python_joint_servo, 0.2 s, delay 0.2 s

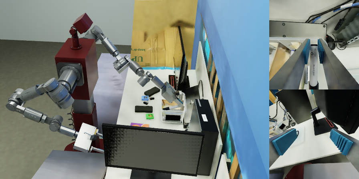R joints 32 -100 84 123 -24 3 -148, 227 -385 163, 93 0 -36, -12 -94 -32, 74. L joints -137 -112 151 -41 10 58 -71, 654 50 154, 73 -8 -68, -1 -99 10, 17. Camera 503 -1498 1314, -9 82 -56, 99 10 0
right.servo_j([0.566, -1.742, 1.464, 2.147, -0.419, 0.049, -2.580])
right.gripper.move(0.074)
left.servo_j([-2.384, -1.962, 2.634, -0.723, 0.179, 1.007, -1.244])
left.gripper.move(0.017)

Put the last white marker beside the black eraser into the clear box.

left.servo_j([-2.323, -1.954, 2.671, -0.689, 0.280, 0.939, -1.337])
left.gripper.move(0.000)
